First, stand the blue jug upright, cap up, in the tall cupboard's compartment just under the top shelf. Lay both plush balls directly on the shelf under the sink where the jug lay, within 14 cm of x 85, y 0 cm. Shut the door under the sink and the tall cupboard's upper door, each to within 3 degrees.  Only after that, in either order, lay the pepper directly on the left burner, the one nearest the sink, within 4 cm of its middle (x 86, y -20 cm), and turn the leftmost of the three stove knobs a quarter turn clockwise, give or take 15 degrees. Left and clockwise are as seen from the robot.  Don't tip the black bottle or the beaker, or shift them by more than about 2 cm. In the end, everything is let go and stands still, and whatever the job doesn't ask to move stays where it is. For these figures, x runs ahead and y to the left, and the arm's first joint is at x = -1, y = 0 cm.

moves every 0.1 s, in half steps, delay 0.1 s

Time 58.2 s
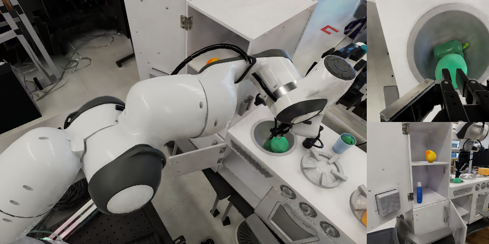C554 R577669358502598518587489549011e467590299

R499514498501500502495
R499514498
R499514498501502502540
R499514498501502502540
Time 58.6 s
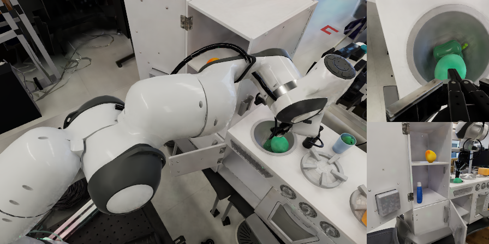C554 R577669358502598518586489549002e467590299

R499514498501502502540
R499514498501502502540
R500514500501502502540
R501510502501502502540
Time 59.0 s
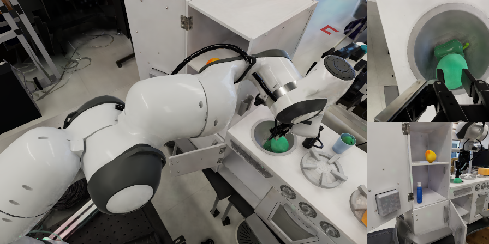C554 R577670357502598518587490549035e467590299

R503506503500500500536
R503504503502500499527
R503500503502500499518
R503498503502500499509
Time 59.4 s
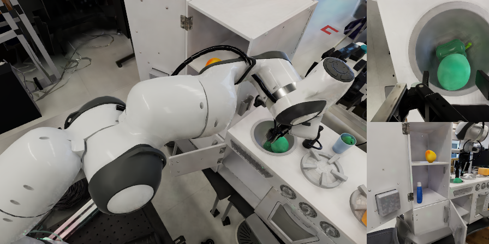C554 R577671357501598517587490549071e467590299

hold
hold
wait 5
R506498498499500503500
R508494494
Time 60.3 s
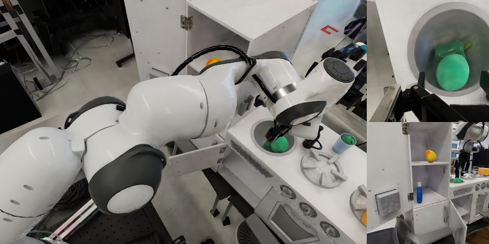C554 R577671357502598518587490549076e467591299

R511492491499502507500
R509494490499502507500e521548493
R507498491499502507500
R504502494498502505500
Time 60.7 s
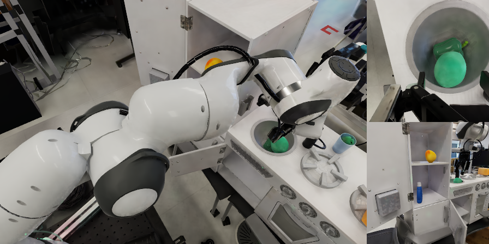C554 R579669357501598518587491549076e468593299

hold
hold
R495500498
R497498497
